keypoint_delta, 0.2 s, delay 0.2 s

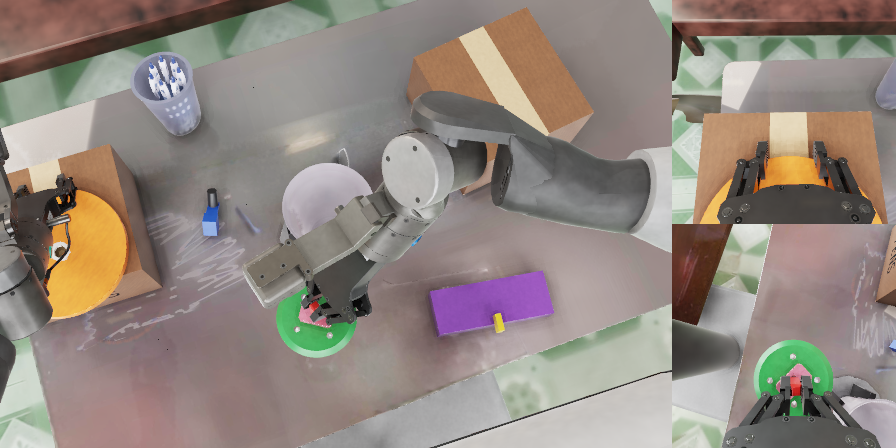R -23 784 136, -42 85 -32, -55 4 83, 10. L -379 899 312, -21 71 67, 95 0 30, 43. Camera 1045, 0 96 28, 100 0 0

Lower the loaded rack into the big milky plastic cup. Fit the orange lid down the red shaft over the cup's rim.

R505442538491500509503500494 L510475482490494506481478509
